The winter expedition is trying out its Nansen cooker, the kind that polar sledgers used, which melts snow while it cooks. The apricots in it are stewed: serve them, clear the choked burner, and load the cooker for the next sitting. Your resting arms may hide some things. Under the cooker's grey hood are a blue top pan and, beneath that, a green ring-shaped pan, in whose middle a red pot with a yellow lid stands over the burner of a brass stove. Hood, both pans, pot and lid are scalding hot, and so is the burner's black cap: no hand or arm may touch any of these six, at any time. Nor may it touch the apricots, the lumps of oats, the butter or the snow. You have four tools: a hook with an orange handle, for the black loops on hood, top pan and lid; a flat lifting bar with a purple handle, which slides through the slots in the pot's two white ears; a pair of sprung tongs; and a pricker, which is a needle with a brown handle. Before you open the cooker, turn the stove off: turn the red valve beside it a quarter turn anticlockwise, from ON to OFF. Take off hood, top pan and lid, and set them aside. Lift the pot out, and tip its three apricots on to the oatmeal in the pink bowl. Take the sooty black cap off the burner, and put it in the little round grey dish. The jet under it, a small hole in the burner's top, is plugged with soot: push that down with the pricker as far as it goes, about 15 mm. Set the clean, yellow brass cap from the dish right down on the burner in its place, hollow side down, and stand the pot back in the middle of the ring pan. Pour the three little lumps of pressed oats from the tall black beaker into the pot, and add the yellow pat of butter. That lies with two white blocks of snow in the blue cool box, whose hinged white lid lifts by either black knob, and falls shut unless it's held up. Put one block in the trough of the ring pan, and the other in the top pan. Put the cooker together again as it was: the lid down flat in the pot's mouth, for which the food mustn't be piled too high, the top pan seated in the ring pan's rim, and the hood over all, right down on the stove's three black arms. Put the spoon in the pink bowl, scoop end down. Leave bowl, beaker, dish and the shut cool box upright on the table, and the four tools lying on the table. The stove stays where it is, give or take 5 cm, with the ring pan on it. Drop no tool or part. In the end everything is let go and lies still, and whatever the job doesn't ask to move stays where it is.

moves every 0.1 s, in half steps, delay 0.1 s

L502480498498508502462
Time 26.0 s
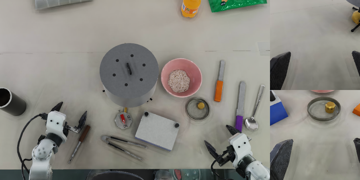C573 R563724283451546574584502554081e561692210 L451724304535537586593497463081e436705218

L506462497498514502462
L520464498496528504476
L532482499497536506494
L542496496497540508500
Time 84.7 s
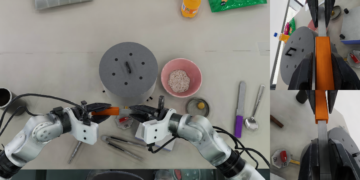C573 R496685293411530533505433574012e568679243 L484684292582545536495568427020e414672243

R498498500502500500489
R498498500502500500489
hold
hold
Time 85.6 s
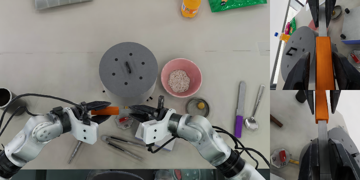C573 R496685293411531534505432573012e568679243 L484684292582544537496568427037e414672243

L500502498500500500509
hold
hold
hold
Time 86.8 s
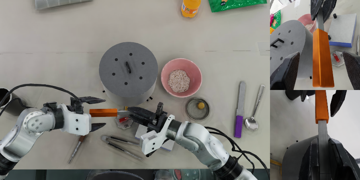C573 R495684292411516542505411545012e567683239 L480683290582552523499542409056e414668244

R495498492547498503490 L493498493453494493500
R495498492547498503490 L493500493451492493500
R495500492545498503490 L493502491449492493500
R497500492544500501490 L493502491449492493500
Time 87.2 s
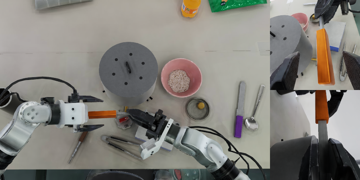C573 R494683292410502544506402518012e566686237 L479682289584553512502518402056e414666247

R497500490545500503490 L493502491451492493500
R497500492547500503490 L493502491451492491500
R497498492547500503490 L493500491451490491500
R497500492545500503490 L495498492453490491500
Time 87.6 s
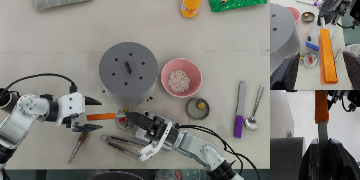C573 R493682290410488543508401490012e564690236 L478682288585552501507490401056e415665249

R497500492545500503490 L495498490453490491500
R497500492545500503490 L495498490453492489500
R499500492545500505490 L495496490453490489500
R499500490545500505490 L497494490453490489500
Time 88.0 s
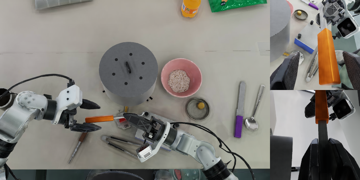C573 R492681289411474537511408462012e561693236 L477683286588547492512464407056e416666252

R497502490543500505490 L497494490453490491487
R497502492543500505490 L497492490455490489487
R497504492539500504490 L497494492459490490492
R497502492535500504490e480516502 L497492492465492490500
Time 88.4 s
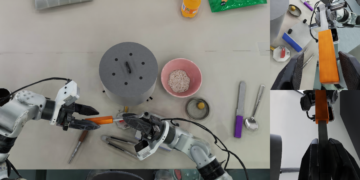C573 R492681288412462528514422439012e558696237 L476682285590541486515441421044e417666253

R497502492523500504490e486512500 L500494496477494494500
R500500496510500503490 L500492498489498495500
L502492500
L502492500
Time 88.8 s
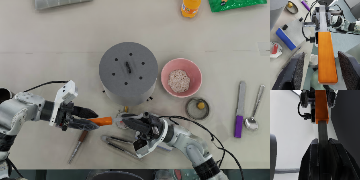C573 R491681287412458523515430430012e556697237 L476683284592537485516431429043e417667253

L502492500
L500494500
L500494498
L500496500
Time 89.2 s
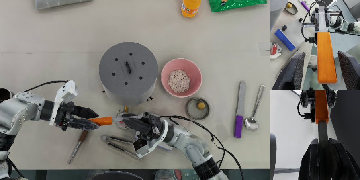C573 R492681287412458523515431430012e556697237 L476682284592536484515431429043e417667254

hold
hold
hold
hold
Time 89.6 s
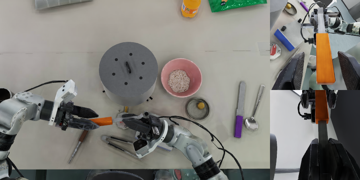C573 R492681287412458523515430430012e556697237 L476682284592536484515431430043e417667254

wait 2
L506502499
L512502499500496498500
L516502496
L517500494502498498500
L518500496504498498500
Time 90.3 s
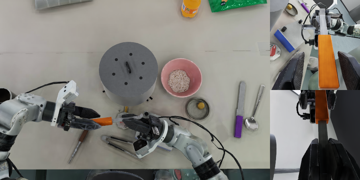C573 R492681287412457523515430430012e556697237 L478682284593535486516430430043e417667253

L516502496504498496500
L510500497
L506498497
L504498498502500500460
